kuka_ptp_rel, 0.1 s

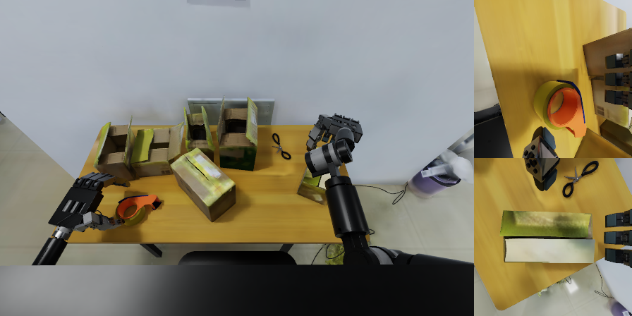R joints 117 -99 -68 -71 116 -41 -134, 590 -322 165, -32 30 -90, -33 85 40, 114, tips -109 -42 144, -160 -172 130, -135 -194 129, -108 -211 122. L joints -74 -27 -19 94 92 -90 33, 365 431 94, 5 -21 -98, 90 44 -5, 114, tips -109 43 144, -160 174 131, -134 194 129, -107 213 121. Torso joints 27. Base. Head 0 54. Camera 42 2 860, 58 0 -81, 0 -100 0

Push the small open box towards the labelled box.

R: PTP_REL {A1 -0.42, A2 0.29, A3 -0.12, A4 0.75, A5 -0.69, A6 0.53, A7 1.54}
R: GRIP(113.9)
